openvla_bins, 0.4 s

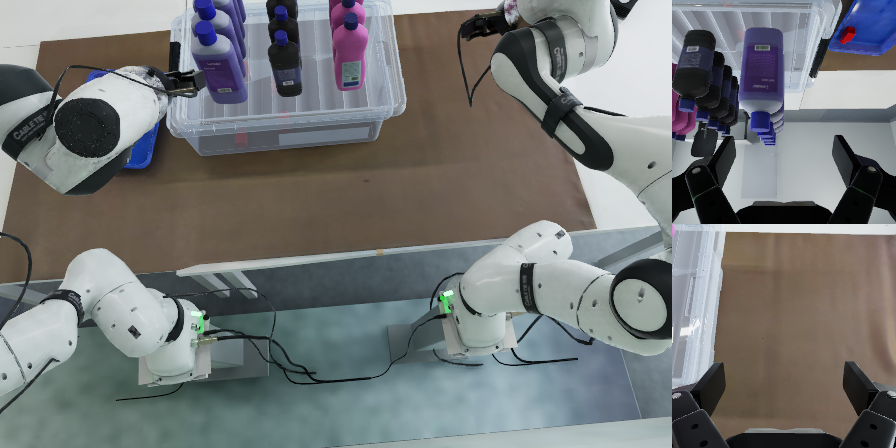R 326 -407 928, -7 -16 98, 99 -11 5, 88. L -308 -272 798, -6 -47 88, -100 9 -2, 87. Camera 1110, -1 -35 -94

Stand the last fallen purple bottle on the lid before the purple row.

128 128 128 128 128 128 255 128 128 128 128 128 128 255
